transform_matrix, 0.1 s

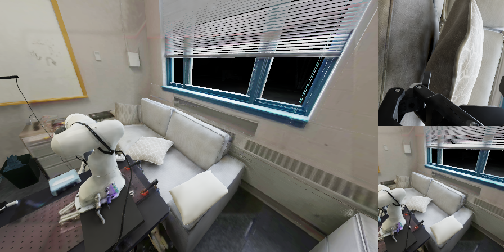R 173 538 113, 95 24 -19, 17 10 98, 87. Camera -26 -617 996, 65 62 -44, 71 -70 4
matrix: -0.255 0.171 0.952 0.173 0.965 0.102 0.240 0.538 -0.056 0.980 -0.191 0.113; gripper: 0.087

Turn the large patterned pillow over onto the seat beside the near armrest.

matrix: -0.248 0.176 0.953 0.223 0.968 0.095 0.234 0.548 -0.049 0.980 -0.194 0.105
